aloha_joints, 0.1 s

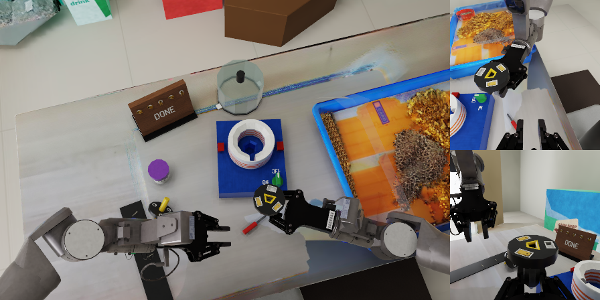R joints 1 75 -57 -113 40 -40 4, 325 -114 161, 56 83 1, 83 -56 1, 20. L joints -89 55 112 -114 -56 -3 -40, 284 -11 196, -21 -85 -48, -96 27 -7, 20. Camera 160 26 985, 34 -11 -93, -31 -95 0
[-1.548, 0.966, 1.951, -1.983, -0.979, -0.047, -0.700, 0.29, 0.026, 1.313, -0.988, -1.976, 0.706, -0.697, 0.069, 0.28]

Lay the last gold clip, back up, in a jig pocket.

[-1.564, 0.937, 1.924, -1.943, -0.891, -0.003, -0.831, 0.29, -0.006, 1.291, -0.992, -2.003, 0.653, -0.680, -0.058, 0.00]
